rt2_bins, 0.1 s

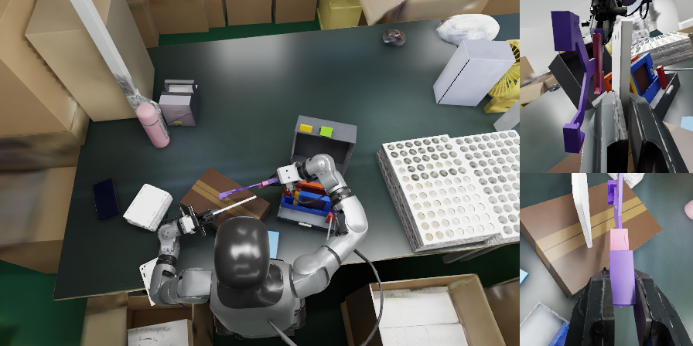R 319 -71 225, 3 81 -58, 90 23 37, 14. L 241 111 175, 27 -94 22, -87 -33 -37, 6. Camera -131 -30 1120, 47 0 -88, -5 -100 -2

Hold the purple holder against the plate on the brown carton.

0 128 128 128 128 128 128 255 130 127 128 129 128 129 255
